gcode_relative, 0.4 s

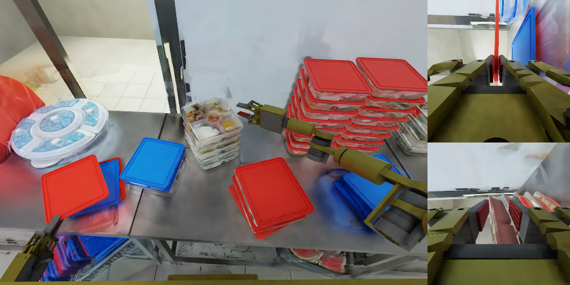R 759 -126 228, 63 75 -21, -14 -15 -98, 35. L 314 524 119, 99 -12 0, 0 1 -100, 7. Base. Head 0 49. Camera 64 0 810, 65 -1 -76, -1 -100 0

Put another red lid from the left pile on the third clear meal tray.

T1 G91 G1 X0.0 Y0.0 Z0.0 A0.0 B0.0 C0.0 S36.3
T2 G91 G1 X18.9 Y-25.2 Z24.3 A-0.1 B0.2 C7.3 S0.0
